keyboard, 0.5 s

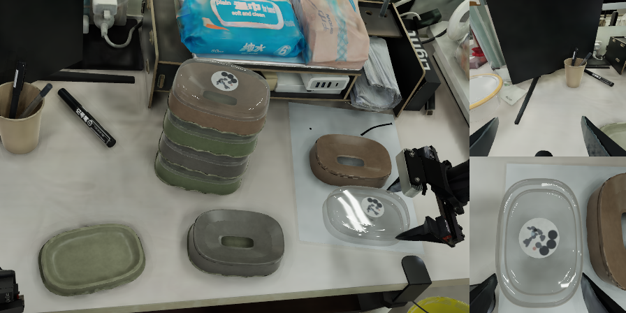R 428 734 532, -53 85 1, -1 -2 100, 84. L -195 629 319, -29 13 95, 96 4 29, 88. Camera 772, 17 76 62, 98 -21 0

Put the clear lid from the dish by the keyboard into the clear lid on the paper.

R> d1 f7 z4
